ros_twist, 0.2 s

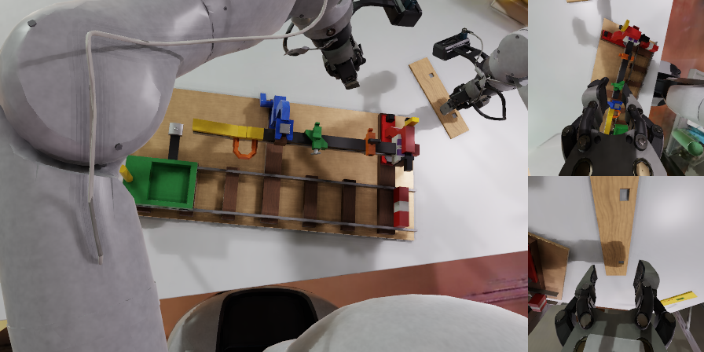R 517 -359 41, 0 0 -100, 42 -91 0, 68. L 467 -37 255, -12 -50 -86, -96 -18 23, 22. Camera 155 195 868, 23 -14 -96, -3 -99 14

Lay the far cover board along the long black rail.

right_twist: {linear: {x: 0.010, y: 0.007, z: -0.070}, angular: {x: 0.00, y: 0.00, z: 0.00}}
right_gripper: {position: 0.068}
left_twist: {linear: {x: 0.000, y: 0.000, z: 0.000}, angular: {x: 0.00, y: 0.00, z: 0.00}}
left_gripper: {position: 0.021}
